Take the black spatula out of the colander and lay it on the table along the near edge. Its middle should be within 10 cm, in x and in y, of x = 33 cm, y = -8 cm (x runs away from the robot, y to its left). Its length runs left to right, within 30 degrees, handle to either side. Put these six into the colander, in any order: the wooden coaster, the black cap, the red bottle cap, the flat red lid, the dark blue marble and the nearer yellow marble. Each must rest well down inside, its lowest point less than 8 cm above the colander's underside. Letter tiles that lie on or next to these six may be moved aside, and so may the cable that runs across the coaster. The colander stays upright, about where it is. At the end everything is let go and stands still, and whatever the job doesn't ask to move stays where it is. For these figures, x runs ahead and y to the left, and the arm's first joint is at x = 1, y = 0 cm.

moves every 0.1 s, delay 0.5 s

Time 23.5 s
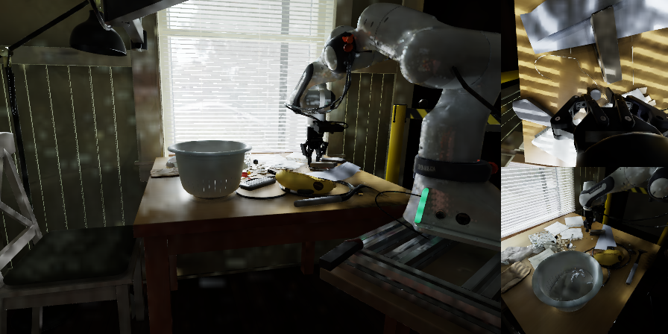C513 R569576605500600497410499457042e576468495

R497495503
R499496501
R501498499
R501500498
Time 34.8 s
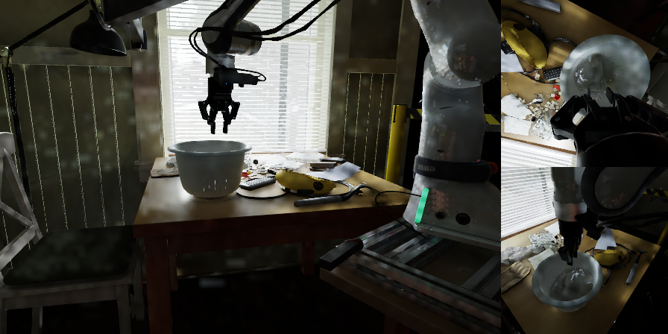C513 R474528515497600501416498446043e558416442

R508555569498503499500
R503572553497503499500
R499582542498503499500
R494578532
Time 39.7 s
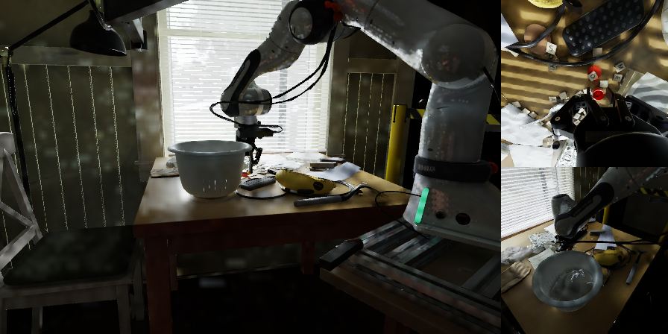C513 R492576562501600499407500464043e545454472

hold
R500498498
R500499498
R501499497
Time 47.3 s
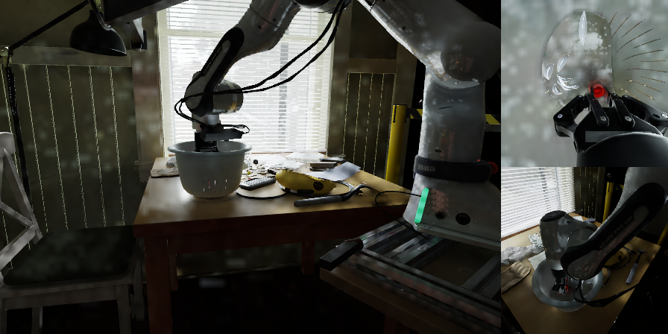C513 R461572513500600500421500439029e537440451

hold
hold
hold
hold
R500500501500500500514
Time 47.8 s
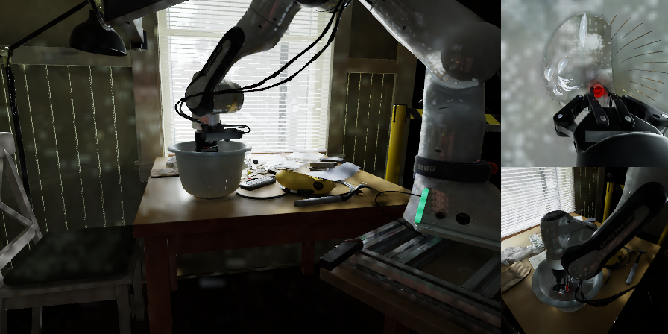C513 R461572512500600500421500439029e537439450

R500500501500500500513
R500500501500500500513
R499500500500500500507
hold
hold
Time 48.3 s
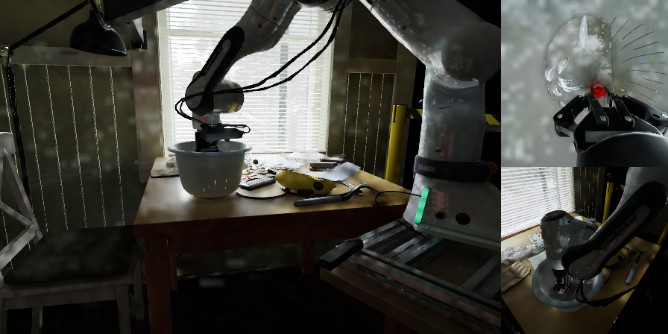C513 R461572512501600500421500439029e537439450

R499487500
R499473500
R500448500
R502428499
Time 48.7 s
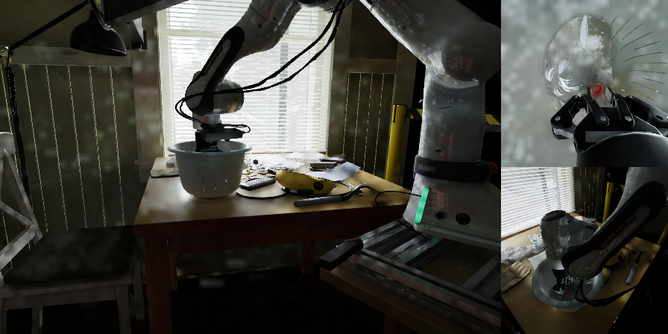C513 R462572512501600500421500439042e537439450

R505413498
R507406498500499499500
R518415513500499498491
R528427529501499497491
R540456552501499497492
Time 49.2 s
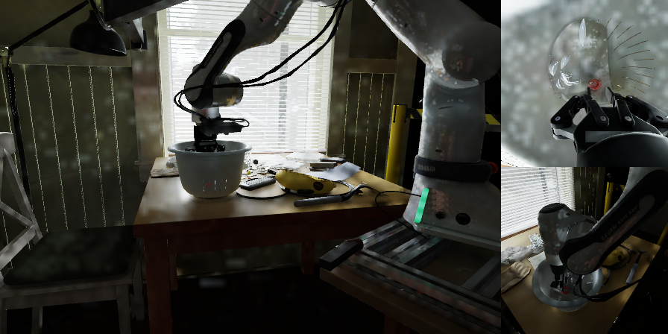C513 R460561513499600500421499439042e540434448

R546479569501499497500
R549497580501499497500
R547505583500499497500
R541517582500498497500
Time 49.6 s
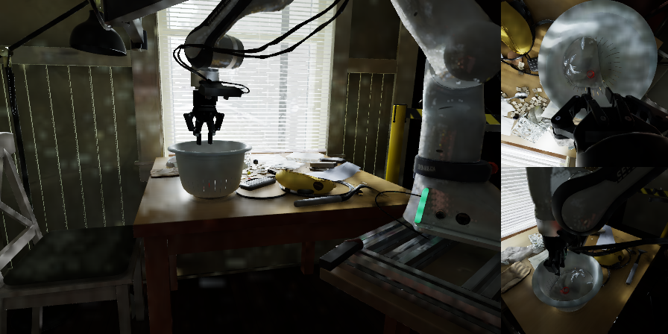C513 R461533515498600499421498438033e549424446

R535527580
R526546574
R520561568
R513573561
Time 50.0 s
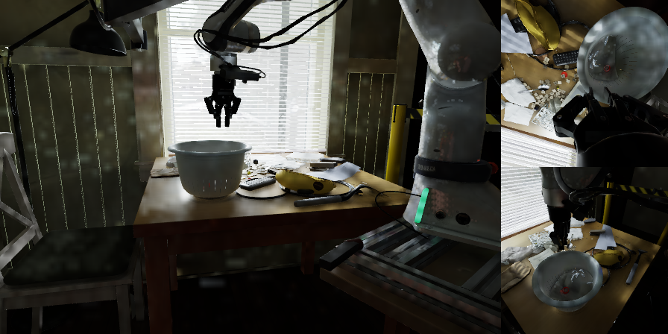C513 R478527535498600500421499438032e554422451

R507579556500498500500
R501575547
R497569540
R493555530
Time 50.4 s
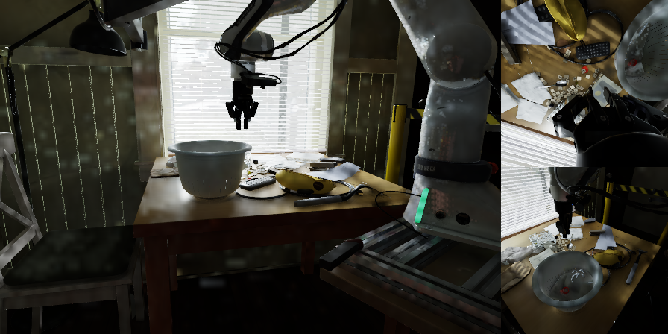C513 R492535555500600500422500438032e554429461

R490544522
R488527516
R488516512
R489508511
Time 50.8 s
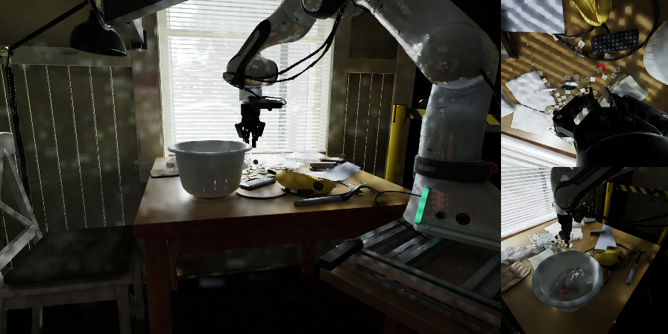C513 R498556567501600499423500437032e551442470

R491506510
R493506509
R494507508
R495507508
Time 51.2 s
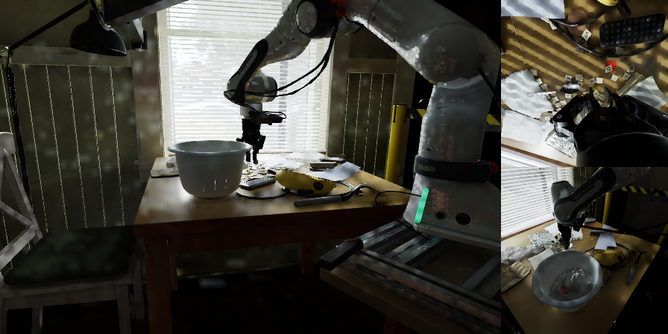C513 R498566570502600499423501436032e550450475

R496506506
R497504504
R497501502
R498499500
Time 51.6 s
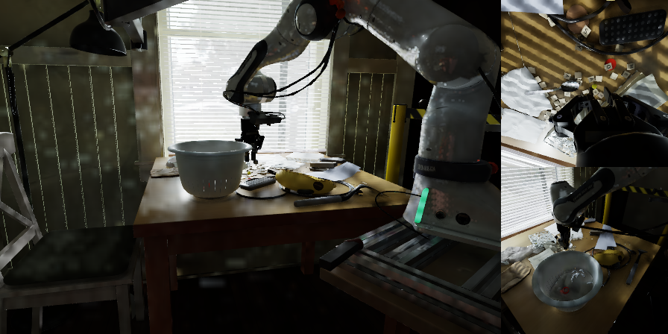C513 R497565571501600499423500436032e549451475

R499498499
R501498499
R501499498
R502499498
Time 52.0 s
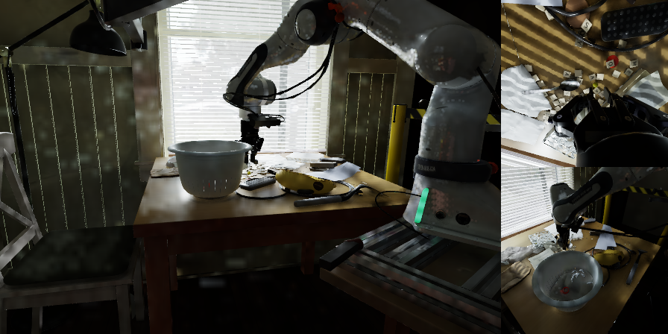C513 R496568573500600499423499436032e550453477

R502499498
R502499498
R502499498
R502499498
R502499498
R502499498
R502499498
R502499498
R502499498
R501499498
R501498499
R501498499
R501498499
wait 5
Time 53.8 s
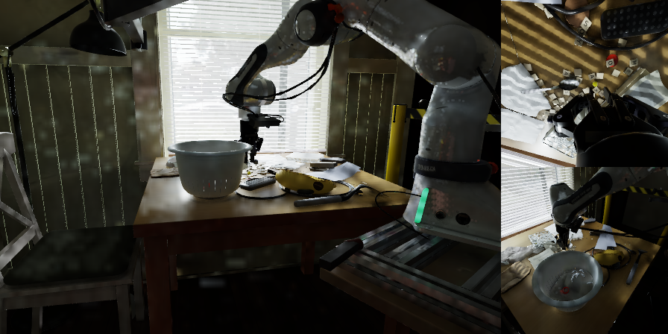C513 R496567573500600499423499436032e550453477

hold
hold
R500508501
R500517501
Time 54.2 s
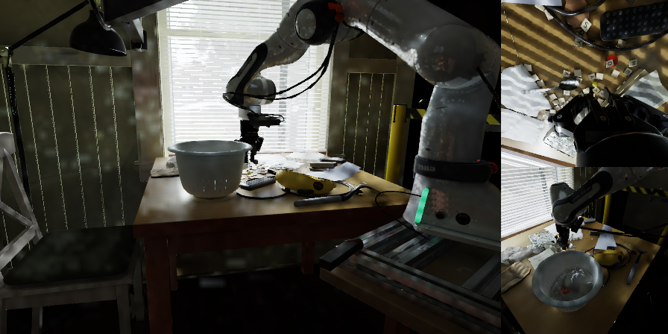C513 R496567572500600499423499436032e550453477

R500526501
R499533502
R497534504
R495531504
R494522505
R492514506
R491508506
R491506506
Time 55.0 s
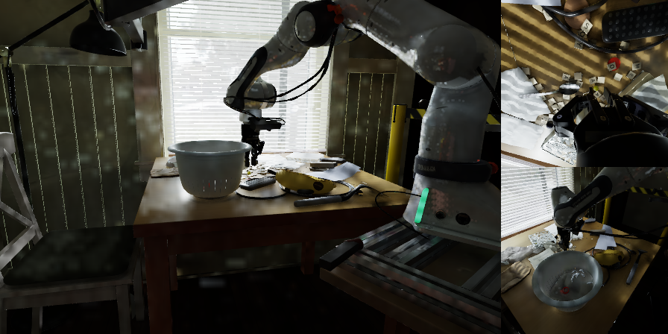C513 R498573571501600499423500436032e549455477

R491506506
R491506506
R492506506
R494505505
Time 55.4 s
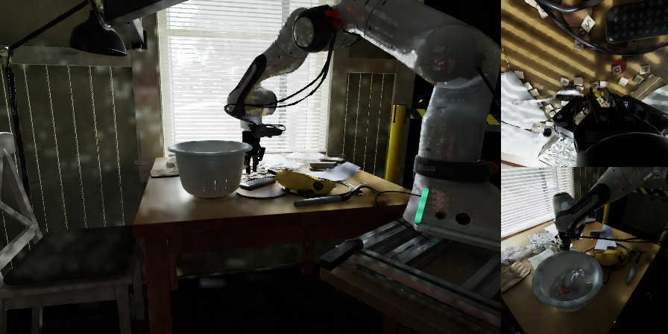C513 R498577571502600499423501436032e548457478

R497504505
R499502503
R500500502
hold
R500498499
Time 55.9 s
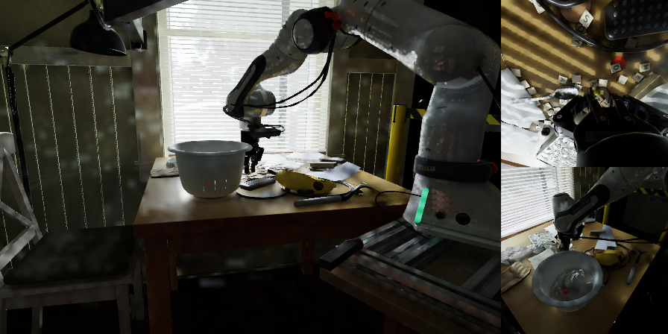C513 R496578572500600500423500436032e548459478

R500499498
R501499498
R501499498
R502499498
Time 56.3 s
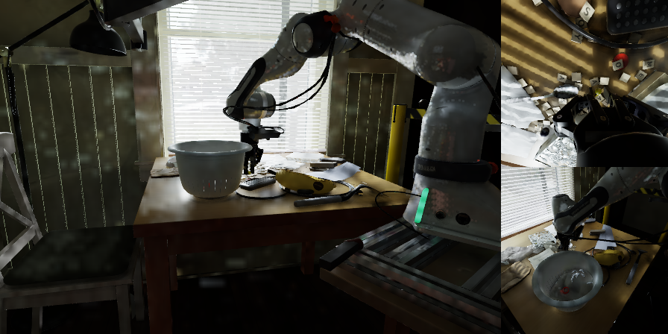C513 R496579573500600500423500436032e548460479

R502499498
R502499498
R502499498
R502499498
R502499498
R502499498
R502499498
R502499498
R502499498500500499469
R502499498500500499469
R502499498500500499471
R501498498500500499481
R501498499500500499486
R501498499500500499486
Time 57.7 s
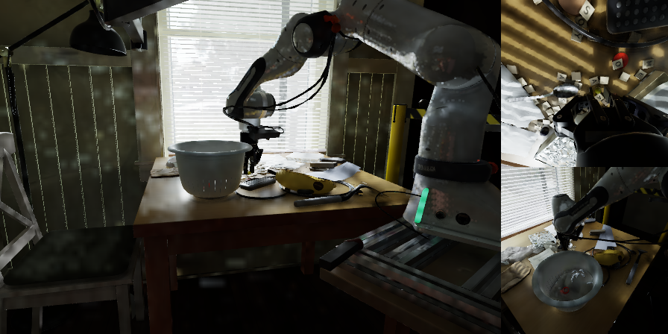C513 R496579573499600500423499436030e549460479

R501498500500500499486
R501499500
hold
hold
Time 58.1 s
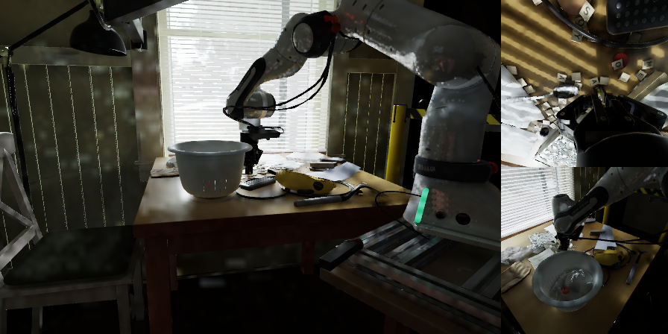C513 R496579573500600499423499436015e548460479

hold
R501487500
R501473500
R497450493
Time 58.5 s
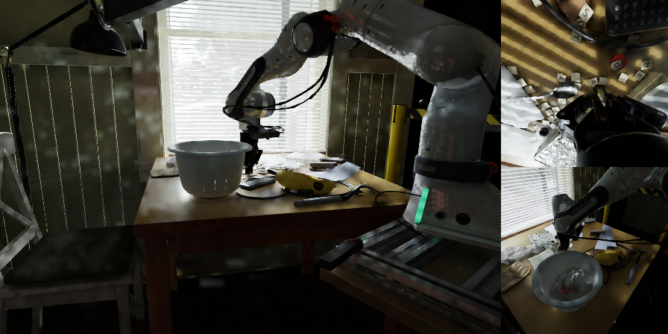C513 R496578572500600499423500436015e548459478

R494431485
R490419473
R488415464
R486419454500502500490
R485425448
R482439438
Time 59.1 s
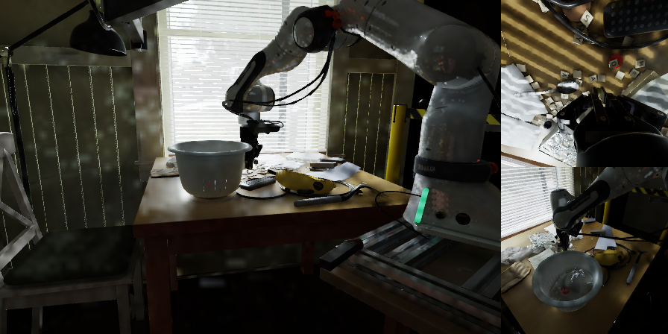C513 R495568572500600500424500435015e549453476

R479450431
R475469423500503499490
R473482419
R471493417
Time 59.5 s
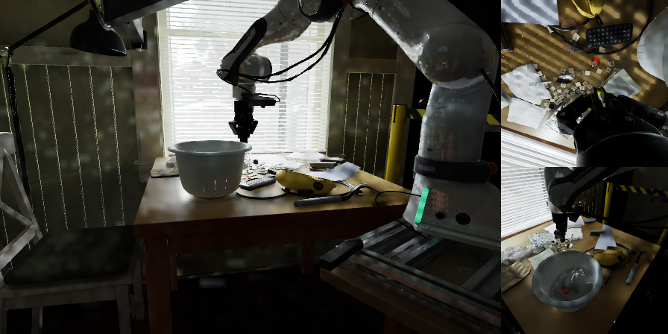C513 R489542562500600500424500436015e551438466

R470499419
R469511425502502502490
R469522430503502502490
R477547453503502502490
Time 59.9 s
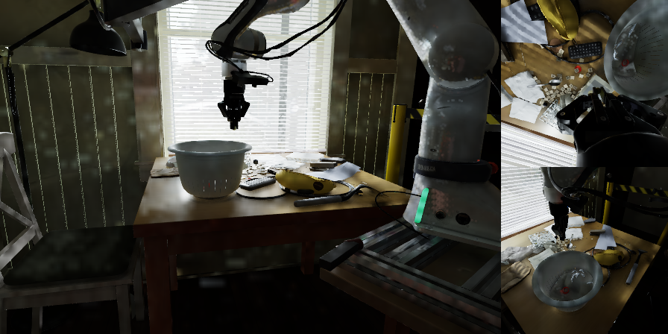C513 R480529540500600499423500437015e553425454

R485567475503502502490
R492581495502502502490
R493588506502502502490
R490582509501503503490
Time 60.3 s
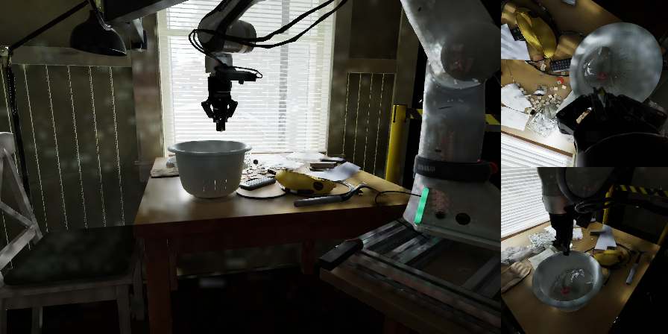C513 R470531515502600498422500437015e553420445

R486573508501502504490
R484555507500502504490
R483542507500501504490
R481524507500501505490
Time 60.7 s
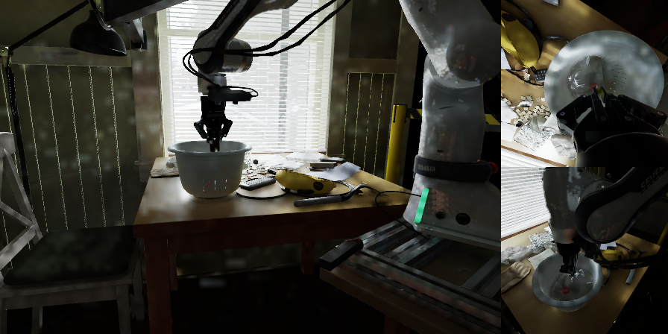C513 R470550506503600499422502437015e548423443

R480513508500500505490
R480507508500500505490
R481505507499500505490
R482505507499500504490
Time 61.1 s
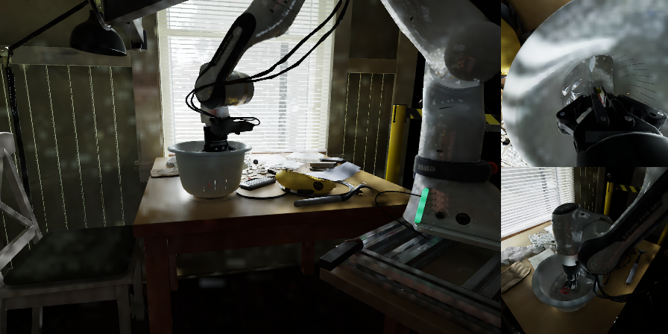C513 R471569506504600500421504439015e542431446

R482506507499500504490
R485506507500500503490
R490506505
R494505502
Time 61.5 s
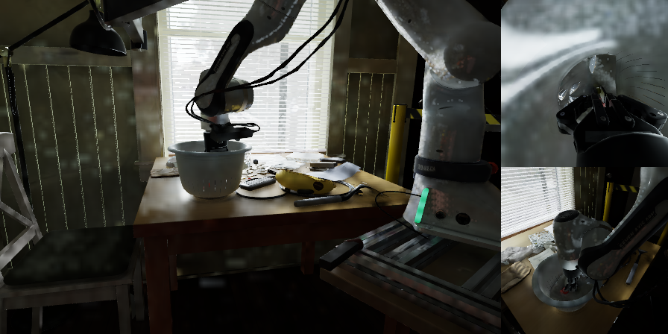C513 R471571506504600501421503439015e540433447

R497502500
hold
R501498499
R502497499
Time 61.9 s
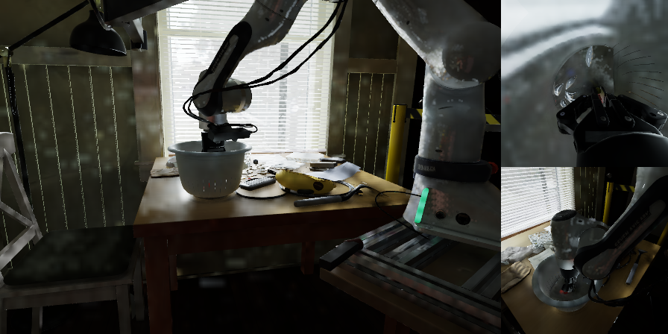C513 R467572508501600500421501439015e540435448

R502498499
R502498499
R502498499
R502498499
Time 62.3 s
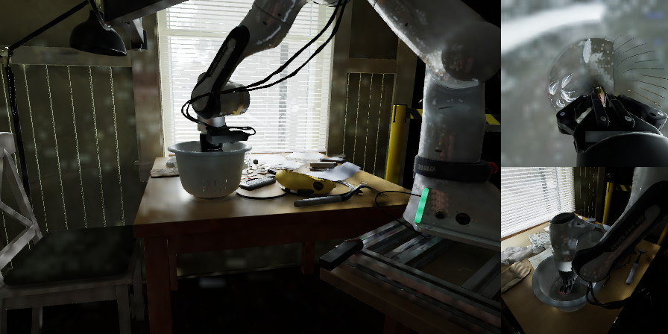C513 R466573508500600500421500439015e539436449

R502498499
R502498499
R502498499
R502498499
R502498499
R502498499
R503499499
R503499499
R503500499
R502500499
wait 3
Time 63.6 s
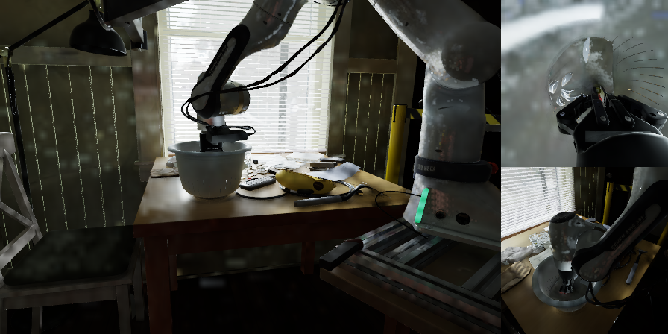C513 R466572508500600500421500439015e539436449

hold
R500500500500500500514
R500500500500500500513
R500500500500500500513
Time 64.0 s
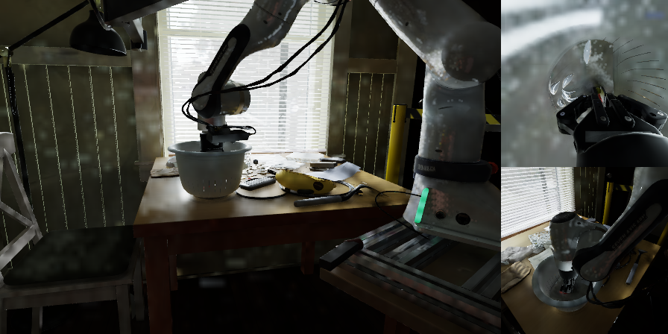C513 R466572508500600500421500439015e539436449

R500500500500500500505
hold
hold
R500487500
R500474500
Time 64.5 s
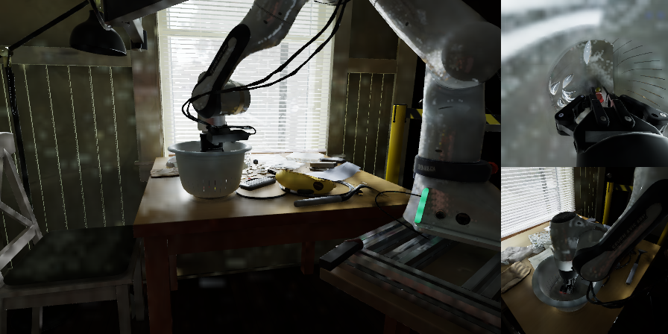C513 R466572508500600500421500439028e539436449

R501450500
R502430498
R504416498499498499500
R506409497500495499500
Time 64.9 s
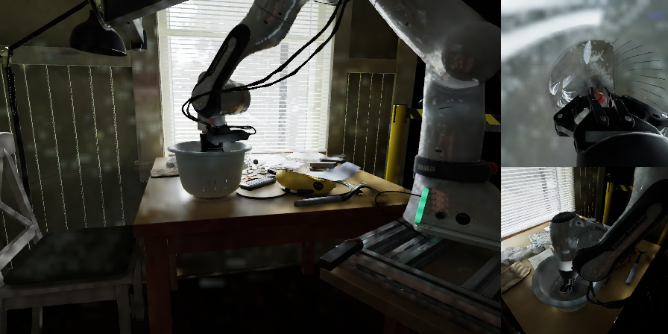C513 R466572508500600500421500439028e540434448

R515414509500492498504
R524422521500489498500
R537450544501489498500
R545473562501489498500
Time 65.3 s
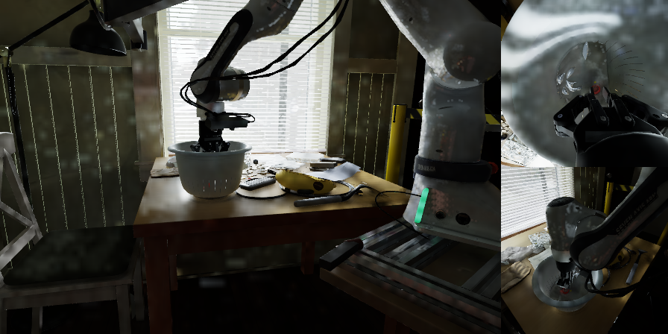C513 R464556509499600500421499438028e545428446

R550493574501489498500
R551503578501489497500
R546514576500489497500
R540523575500488498500
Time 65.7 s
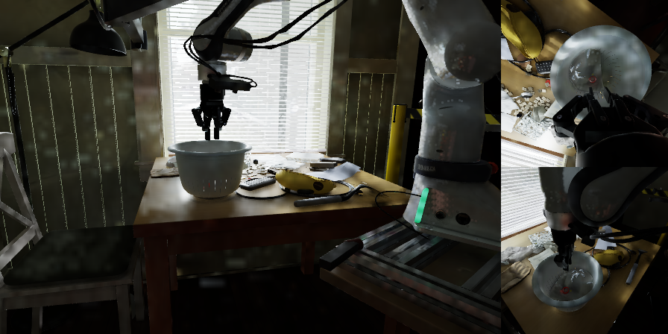C513 R469530513498600499427498432032e554419444

R528545564500488498500
R519564555500488499500
R507579542500488500500
R498587533500489500500
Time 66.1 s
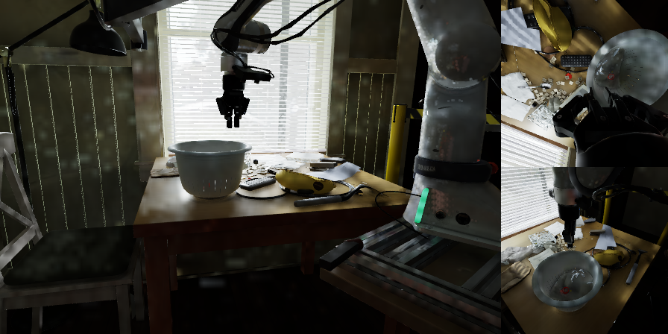C513 R487527533499600500433499425032e560418449

R493581525501491501500
R490573521501493501500
R488556518501495502500
R488542516501497502500
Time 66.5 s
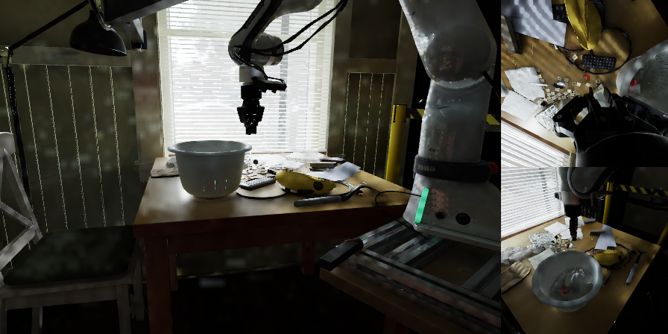C513 R500540548501600499442500418032e558424457

R487526515500498503500
R488515513500499503500
R488508512500499503500
R489506511501500503500
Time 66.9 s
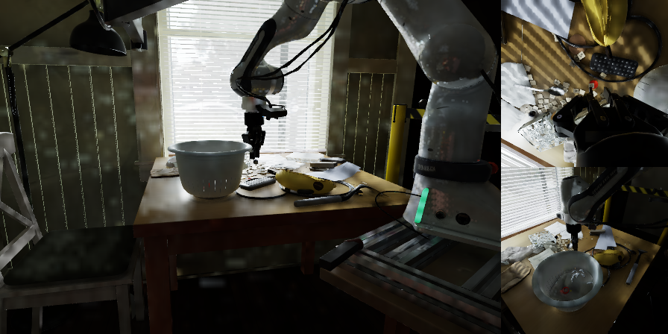C513 R501562551503600499448501414032e553433465

R490506510
R491507509
R492507508
R495507507
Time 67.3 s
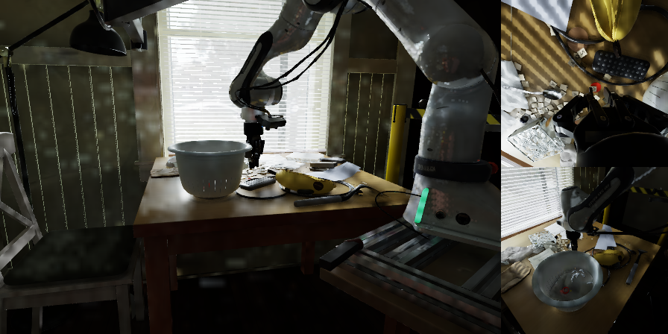C513 R501567552503600499449501414032e551437467

R497505505
R498502502
hold
R499498499
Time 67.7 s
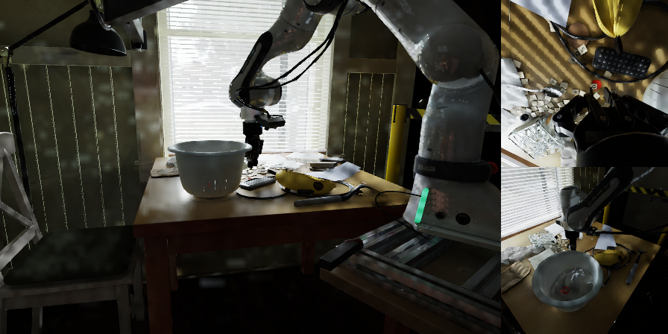C513 R499568554501600500449500414032e551438468

R500498498
R501498498
R502498498
R502498498
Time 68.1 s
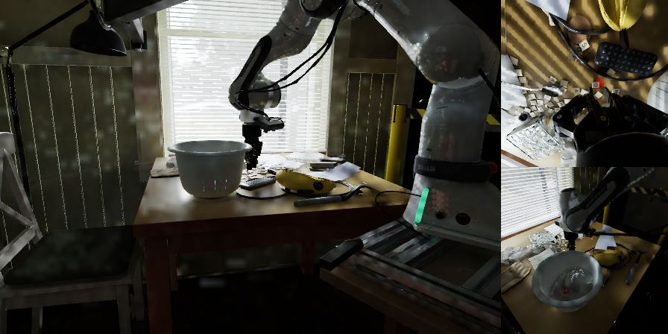C513 R498569555500600500449500414032e551440469

R502498498
R502498498
R502498498
R502498498
R502498498
R502498498
R502499498
R502499498
R502499498
R502499498
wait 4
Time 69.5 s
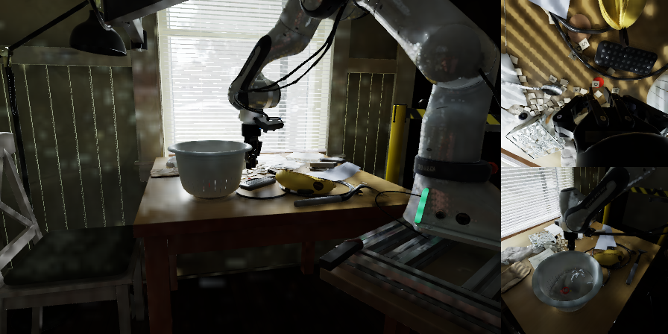C513 R498569555500600500449500414032e551440469

hold
hold
R500512501500498500500
R501524501
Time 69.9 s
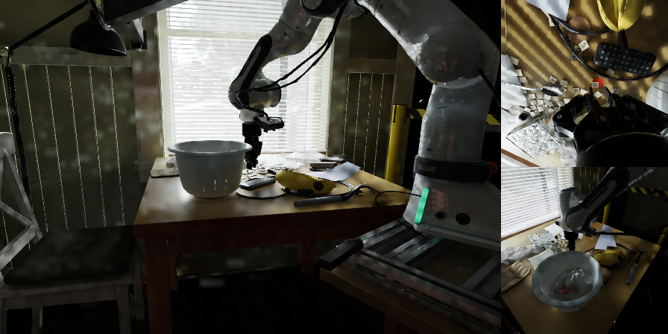C513 R498569555500600500449500414032e551440469

R500532501500497500500
R499537502500497500500
R496530503
R494521505
R492512506
R491507507
R491505507
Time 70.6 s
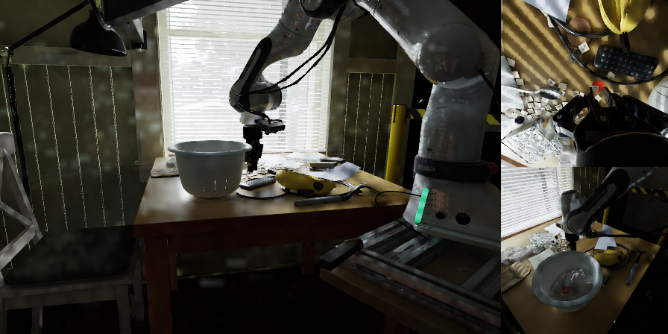C513 R500574553501600500451500413032e550441470

R491505507
R492506506
R494506506
R497506504
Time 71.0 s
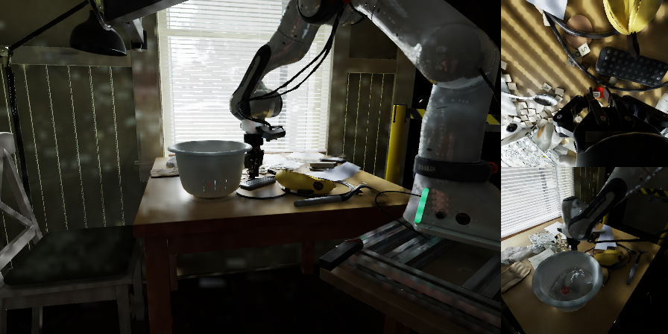C513 R501577553502600499452501412032e549444470

R499503503
hold
hold
R500499498
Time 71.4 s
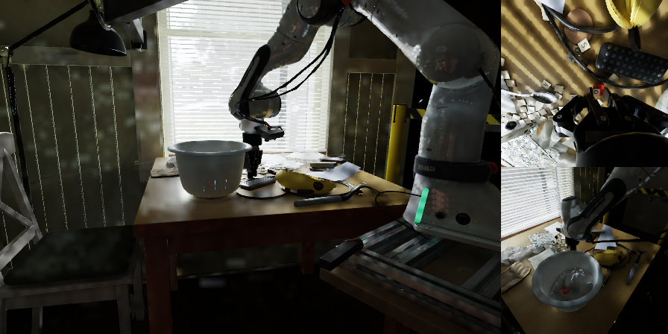C513 R499578554501600500452500412032e549445471

R501499498
R501499498
R501499498
R501499498
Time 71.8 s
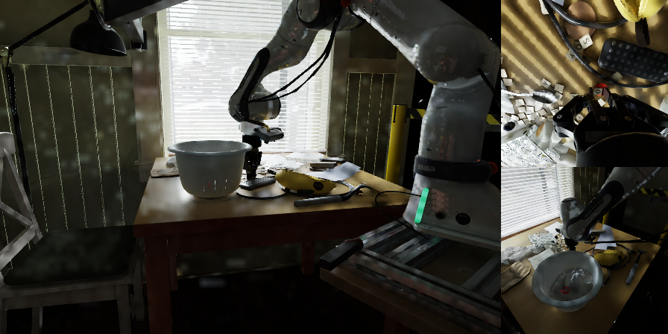C513 R498579555500600500452500412032e549446472

R501499498
R501499498
R501499498
R501499498
R501499498
R501499498
R501499498
R501499498
R501499498500500500469
R501499499500500500469
R502499499500500500471
R502499499500500500481
R502499499500500500482
R502499499500500500482
R502499500500500500482
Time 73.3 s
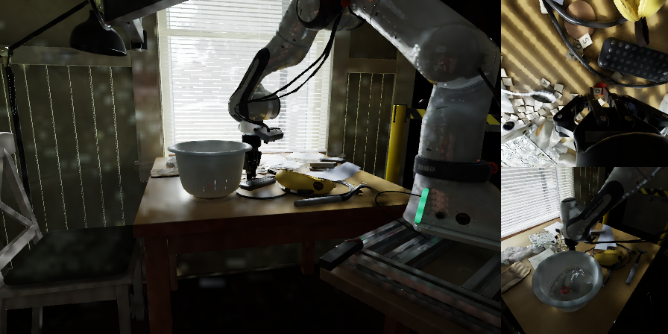C513 R498579555500600500453500412020e549446472

hold
hold
hold
R505491506
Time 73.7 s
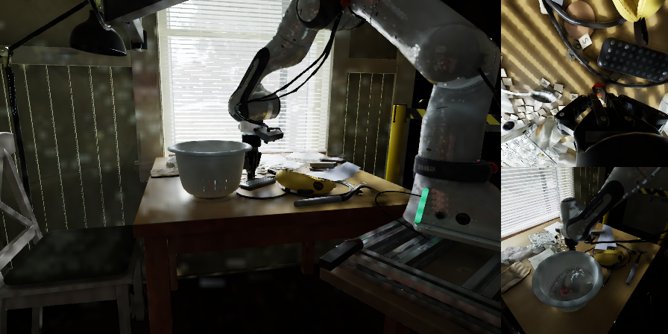C513 R498579554500600500453500412019e549446472

R511482512
R522485522
R532492529
R528505523
R520517515
R507517506
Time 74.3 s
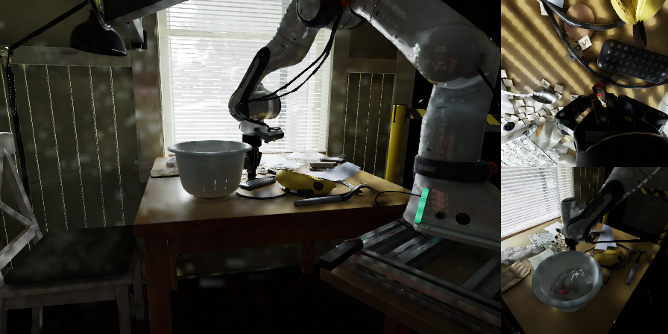C513 R499578555500600500452500412019e550445472

R498515501
R493511501
R493507503
R493506504
